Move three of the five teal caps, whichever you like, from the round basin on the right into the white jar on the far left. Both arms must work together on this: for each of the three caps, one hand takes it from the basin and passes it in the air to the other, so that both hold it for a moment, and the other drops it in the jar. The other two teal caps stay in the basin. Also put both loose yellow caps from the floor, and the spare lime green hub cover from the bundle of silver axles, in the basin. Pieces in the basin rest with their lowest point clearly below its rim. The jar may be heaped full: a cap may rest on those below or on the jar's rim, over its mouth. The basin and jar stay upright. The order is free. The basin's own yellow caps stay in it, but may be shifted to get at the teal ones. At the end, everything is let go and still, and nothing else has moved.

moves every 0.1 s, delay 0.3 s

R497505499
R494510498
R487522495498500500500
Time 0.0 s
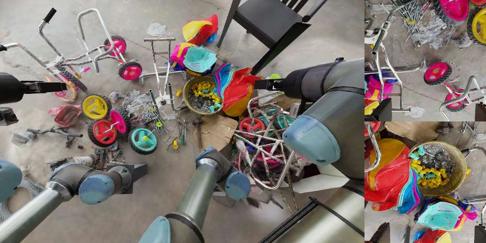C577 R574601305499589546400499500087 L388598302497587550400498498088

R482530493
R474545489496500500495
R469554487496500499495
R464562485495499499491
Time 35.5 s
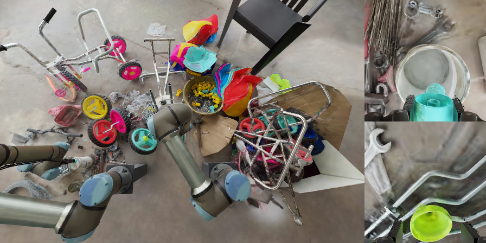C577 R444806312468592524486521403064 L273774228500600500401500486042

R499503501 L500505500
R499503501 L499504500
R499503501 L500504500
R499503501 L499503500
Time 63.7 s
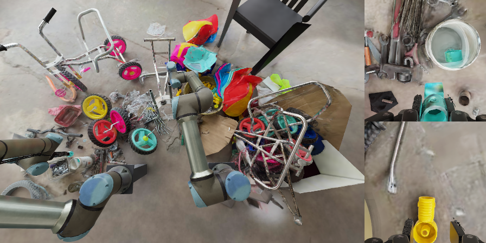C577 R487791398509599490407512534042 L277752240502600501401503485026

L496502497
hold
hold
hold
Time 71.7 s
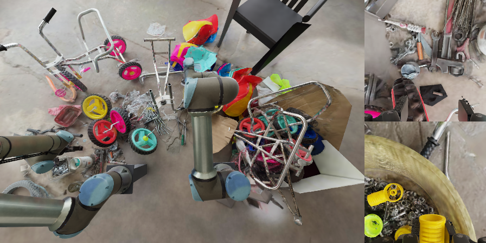C577 R521765381505599489419510557027 L314739255517598502403518486060

R557518459500517498490 L562478544501500493500
R545532468500516498490 L564479541501500493500
R537540473500516498490 L565480540501500494500
R524557481499515499490 L567482536501500494500
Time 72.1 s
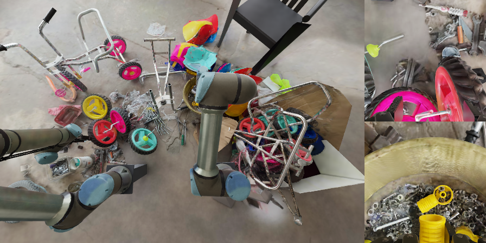C577 R543768365505599487432513572027 L335731271527596504405527486070

R519566485499516498490 L568483535501500494500
R509569493499514499490 L570485530501500494500
R503563496499512498490 L572487527501500494500
R500547498499509499490 L566490521501501494500
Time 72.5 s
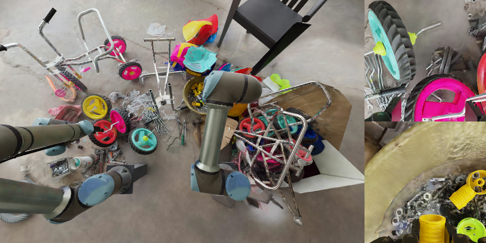C577 R554786358504599486447514584027 L359725285534594505407535486070

R499535498499507499490 L558492518501501495500
R499517499500503500515 L541495512501500496500
R499509500500501500515 L531496509
R499502499500500500515 L515498504
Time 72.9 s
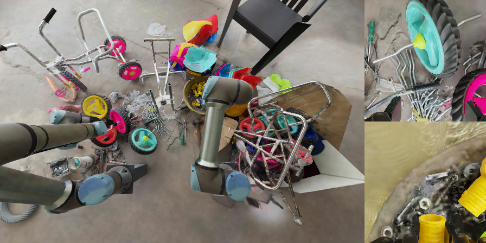C577 R555804357504599484459516590027 L382721294541591506410541487070

R499501498500500500509 L507499501
R499501498
hold
hold
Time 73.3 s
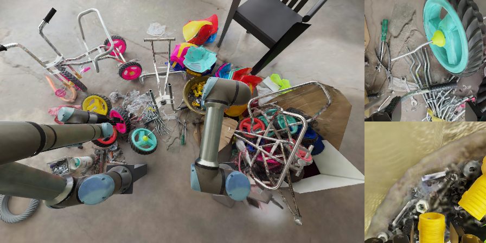C577 R555806357504599485460516590041 L390720296543590506411543487070

hold
R501492503501501501500
R502484506
R504468513503503502500
R505458519504504502500
R508455527506506502494
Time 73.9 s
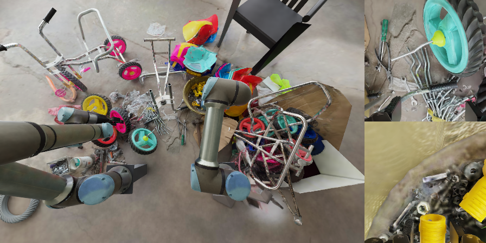C577 R555804357503599485460515590041 L390720296543590506411543487070

R510460532506506502494
R509475528505505502494
R507485523503503502500
R505494517502502501500
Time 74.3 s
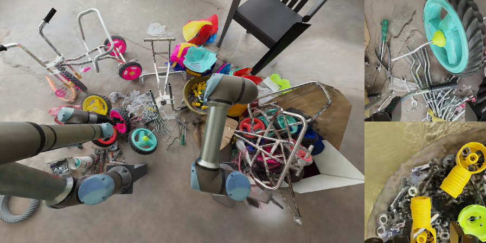C577 R557790365500600491465509593036 L390720296543590506411543487070

R506495517502502501500
R506495516502502501500
R506496516502502501500
R503497510
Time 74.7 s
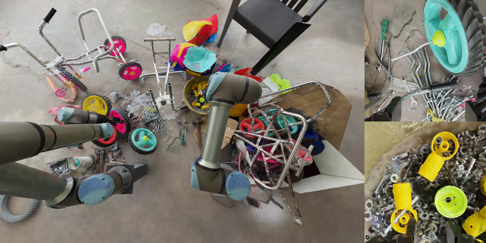C577 R559786373498600494468505595035 L390720296543590506411543487070

R503500510501501501500
R504502511501501501500
R506503516502502501500
R506503516
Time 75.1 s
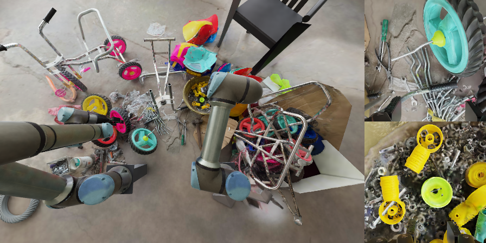C577 R560785377497600496469503595035 L390720296543590506411543487070

R505502516502502501500
R505502516
R505502515502502502500
R505502515
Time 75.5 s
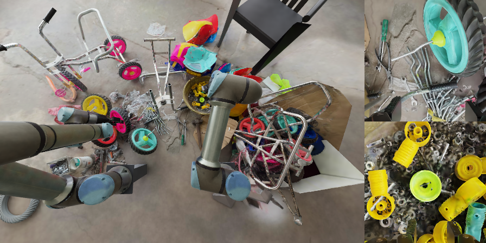C577 R562786383496600498471501596035 L390720296543590506411543487070

R505503513501502501500
R505503512
R505503511501502501500
R504502510
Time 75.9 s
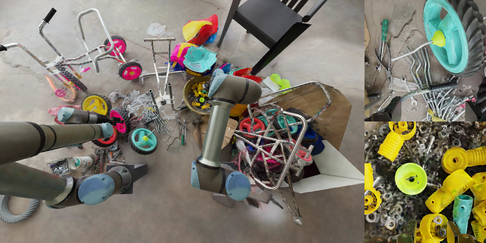C577 R563787389495600500472498596035 L390720296543590506411543487070

R503502509
R503502508501501500500
R503502508
R503501507
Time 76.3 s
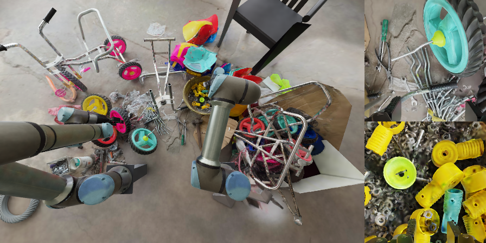C577 R565788392494600501474497597035 L390720296543590506411543487070

R503501506501501501500
R503501505
R503501505
R502501504
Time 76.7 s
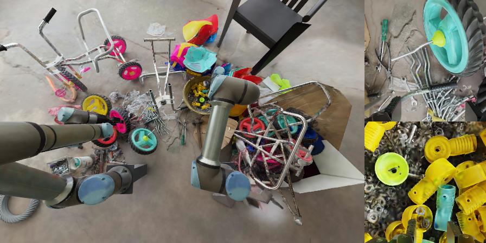C577 R565788395494600502475496597035 L390720296543590506411543487070

R501501502
R501501503
R502501503
R502501503
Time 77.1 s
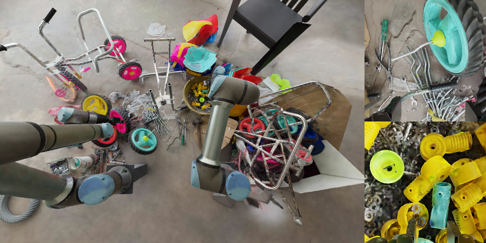C577 R566788396493600503475496597035 L390720296543590506411543487070

R502501502
R502500503501501501500
R502501503
R502501503
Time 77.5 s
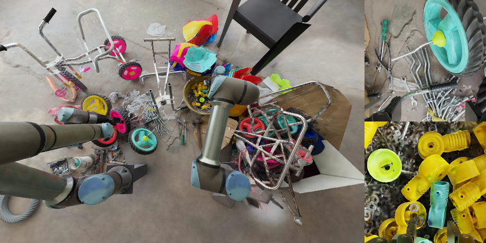C577 R566789397493600503475496597035 L390720296543590506411543487070

R501501502
R501500502
R502500503
R502501503
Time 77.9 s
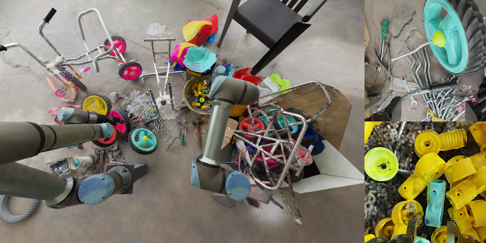C577 R566789398492600504476495597035 L390720296543590506411543487070

R502501503
R501501502
hold
hold
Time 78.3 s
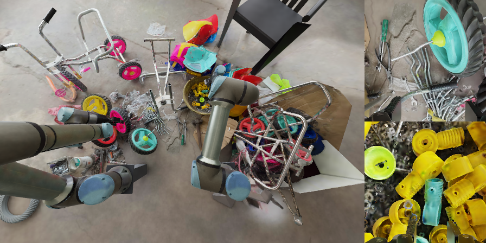C577 R567789399492600504476495597035 L390720296543590506411543487070

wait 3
R501501500
R500502500500501500500
R500503500
R499503500
R499503501
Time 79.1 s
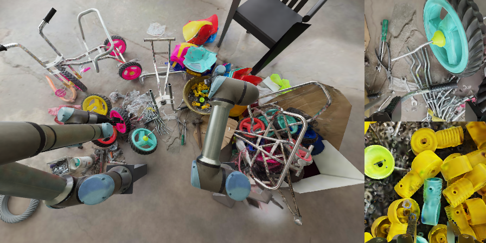C577 R567789400492600504476495597035 L390720296543590506411543487070

R499502501500501500500
R499502501
R499502500
R498503500
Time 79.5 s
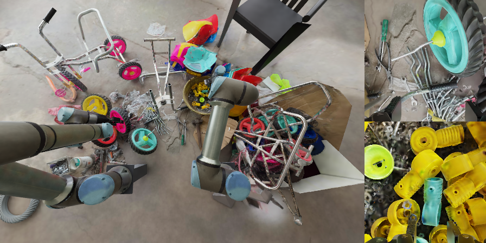C577 R567790400492600504477495597035 L390720296543590506411543487070

R498503500
R498503500500501500500
R499502500
R498502501
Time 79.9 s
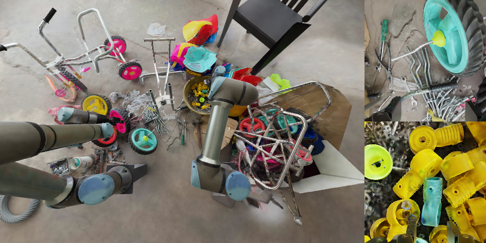C577 R567791400492600503478495597035 L390720296543590506411543487070

R498502501
R498503501
R498503500
R498503500501501500500
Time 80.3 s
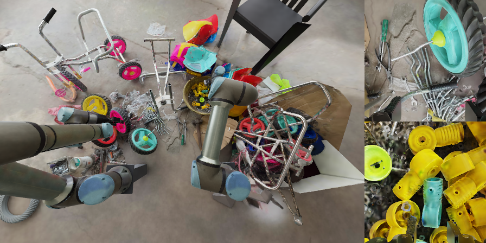C577 R567792400492600504479495598035 L390720296543590506411543487070

R498502500
R498503500
R499503500
R499503500
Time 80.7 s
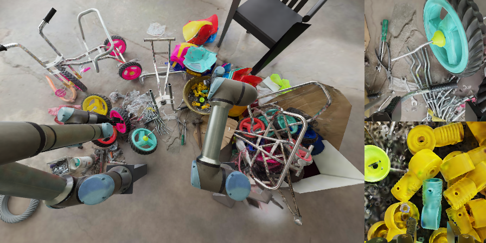C577 R566793400492600504480494598035 L390720296543590506411543487070

R499502500
R498502501
R498502501
R498502501500501500500
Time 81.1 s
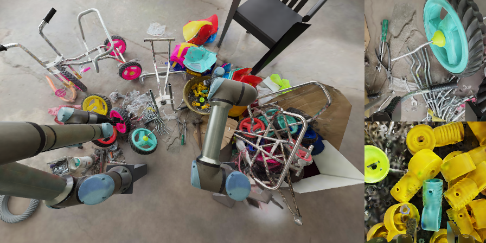C577 R566794400492600504480494598035 L390720296543590506411543487070

R499503500
R499503500
R498503500
R498502501
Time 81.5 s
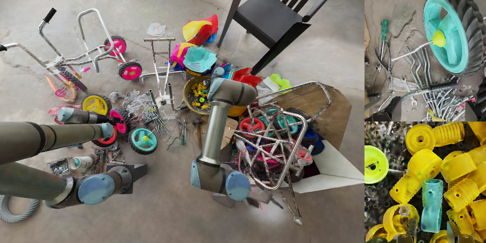C577 R566795400492600504481494598035 L390720296543590506411543487070

R498502501
R499503500
R499503500
R499503500
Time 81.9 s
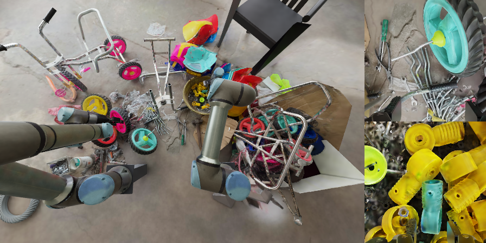C577 R566796400492600504481494598035 L390720296543590506411543487070

R499502501
R498503500
R498503501
R498503500500501500500
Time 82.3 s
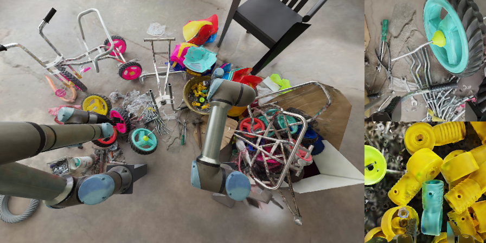C577 R566797400492600504481494598035 L390720296543590506411543487070

R499502501
R499502500
R499502500
R499503500
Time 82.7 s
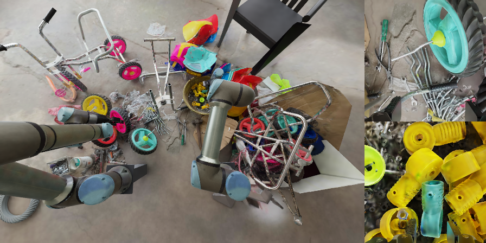C577 R566798400492600504482494598035 L390720296543590506411543487070

R498503501
R498503501
R498502501
R499502500
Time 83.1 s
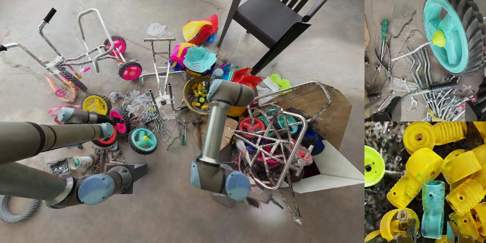C577 R566799400492600504482494598035 L390720296543590506411543487070

R499502500
R499502500
R499502501
R499503501
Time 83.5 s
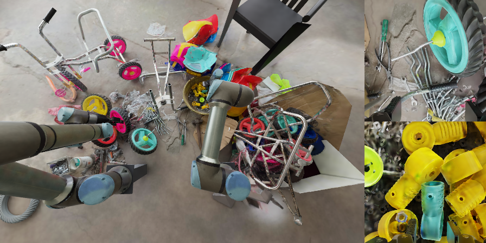C577 R565800400492600504482494598035 L390720296543590506411543487070

R499503500
R498503500
R499502501
R499503501
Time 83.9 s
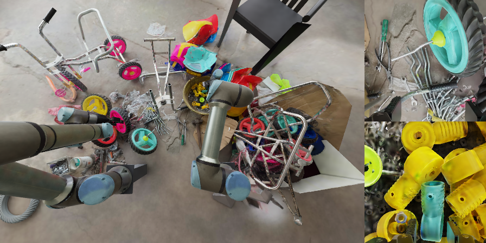C577 R565801400492600504482494598035 L390720296543590506411543487070

R499503500
R499503500
R499502500
R499502501
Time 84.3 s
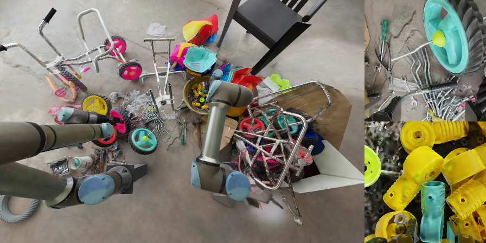C577 R565802400492600504482494598035 L390720296543590506411543487070

R498503500
R498503500
R498503500
R499502501
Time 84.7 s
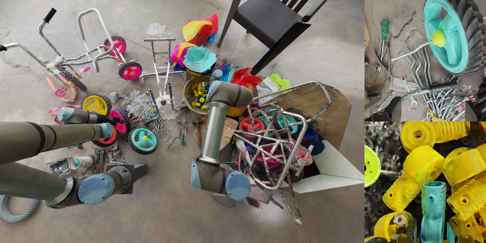C577 R565803400492600505482494598035 L390720296543590506411543487070

R499502501500500500464
R499501500500500500464
R499500500500500500465
R499500500500500500472
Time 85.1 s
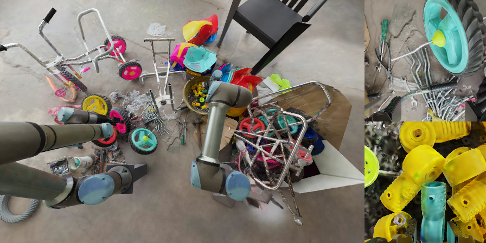C577 R565804400492600505482494598034 L390720296543590506411543487070

R499500499500500500472
R499500499500500500472
hold
R500500500
hold
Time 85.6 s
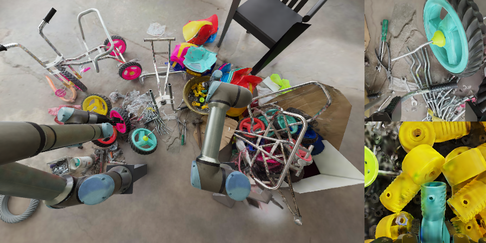C577 R565804400492600505482494598028 L390720296543590506411543487070

hold
hold
hold
R501490499
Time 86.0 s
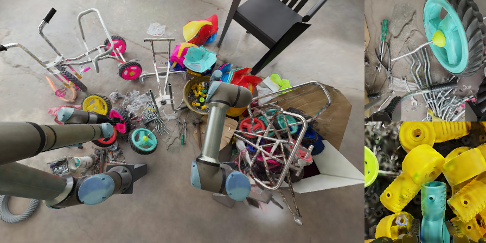C577 R565804400492600505482494598027 L390720296543590506411543487070

R502479499
R500461496
R500449495
R491445484500500502490
R483448478500500505490
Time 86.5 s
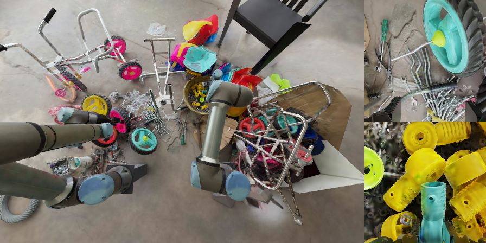C577 R565798399492600504482495598027 L390720296543590506411543487070

R471453465499501507490 L509499502500500499500
R465455459499501508490 L518497503500500498500
R459459452498501508490 L537495505500500496500
R458461451498500509490 L547493506500500495500
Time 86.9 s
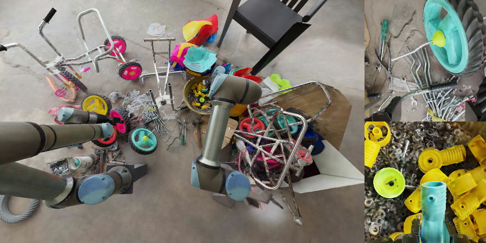C577 R559780391487599503482495598027 L390720296543590506411543487070

R456464449498500509490 L563491510501501494500
R457466448498500509490 L570489511501501493500
R456470446498501509490 L577489511501500493500
R456472446498501509490 L577489511500500493500
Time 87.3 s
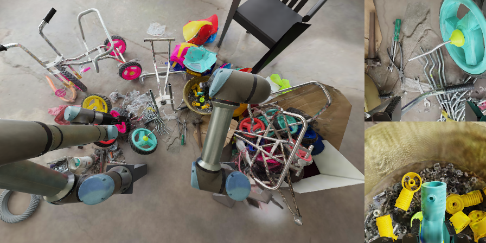C577 R544767372476597500484496599027 L406717299548588507413548487070

R455476444498501509490 L577492511500500493500
R454478444498500509490 L577495512501500492500
R454481443498500508490 L577504511501500492500
R454482443498500508490 L577510511501500492500
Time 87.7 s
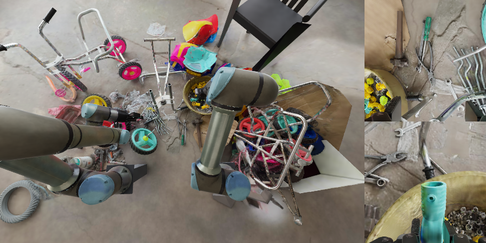C577 R528757352465594497485497599027 L433713303555583508418556488070

R455483443498501508490 L573523510501501492500
R455484444498501509490 L570531509501500492500
R461486451499501508490 L557539507500500494500
R466488458499500507490 L548539506500500495500
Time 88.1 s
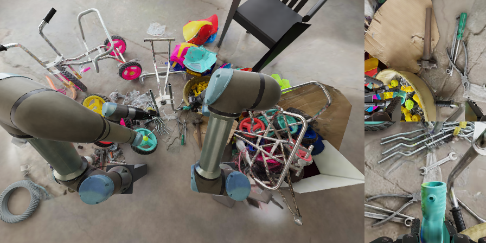C577 R511751331456589494485499599027 L461715308563577510424564489070

R477491472499500504490 L532532504500500496500
R483493480499500503490 L524524502500500497500
R493496492 L511512500
R497497497 L506506500
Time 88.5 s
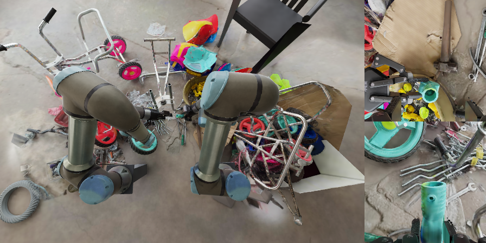C577 R498747314448585492486500599027 L479729310569572510429570490070

R500498502
R500498502
R500499502
R500499502
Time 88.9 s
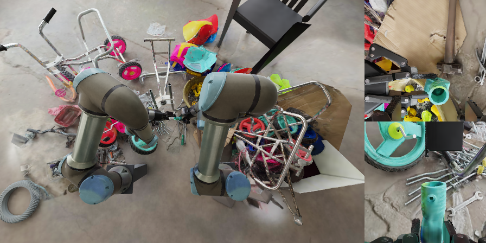C577 R496746312447584492486500599027 L482732311570571510430570489070

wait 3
L502505500
L504509500
L505512500
L504508500
L505507500501500500488
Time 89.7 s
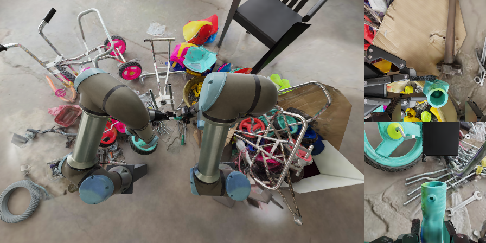C577 R496746312447584492486500599027 L483733310570571510430570489070

L506506500501500500488
L506508500500500500488
L505506501
L504506501
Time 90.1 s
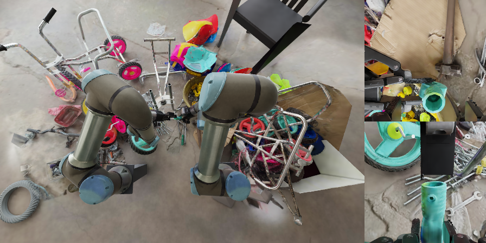C577 R496746312447584492486500599027 L484736310570571510430570490059

L504505500
L504505500
L504504501
L504504501
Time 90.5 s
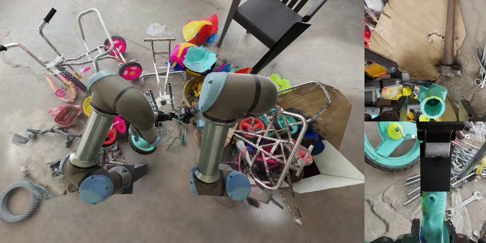C577 R496746312447584492486500599027 L486739311570571510430570489058

L502502501
L502502500500500499490
L502501500500500499490
L502502500500500500490
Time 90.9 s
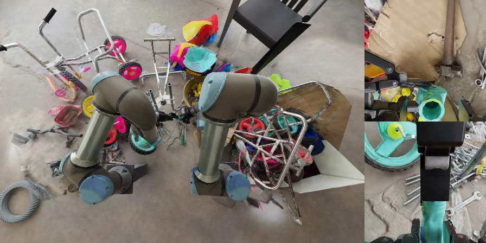C577 R496746312447584492486500599027 L487740311570571510430570489058

L502501501
L502502501
L503501501
L502501500
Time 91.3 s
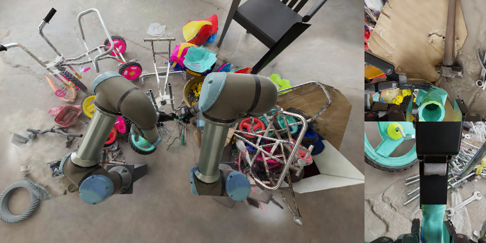C577 R496746312447584492486500599027 L488741311569571510430570489048

L502502500
L502502501
L502502501
L502501501
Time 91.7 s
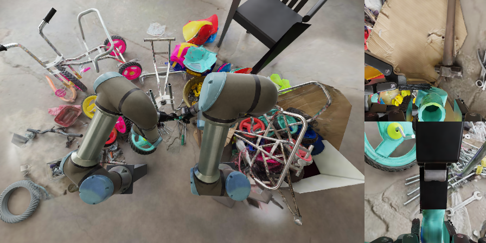C577 R496746312447584492486500599027 L489741311570571510430570489048

L502502500
L502502500
L502502500
L501500500501500499460
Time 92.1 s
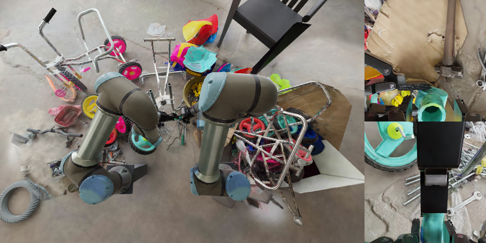C577 R496746312447584492486500599027 L489742311570571510430570489048

L501500500501500499460
L500499500500500500460
L500500500500500500466
L500500500500500500473
